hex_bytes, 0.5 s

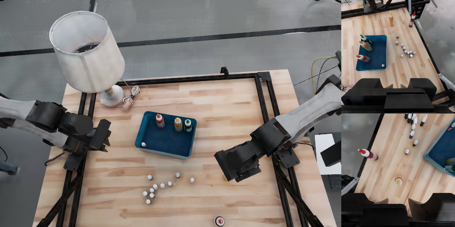R 193 840 199, -27 96 -13, -40 1 92, 59. L -312 779 259, 55 82 -16, -27 -1 -96, 22. Camera 1001, -8 89 45, 100 9 0

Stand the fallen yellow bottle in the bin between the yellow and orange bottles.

82F7E59467AA9B788F315800800800800800800B32
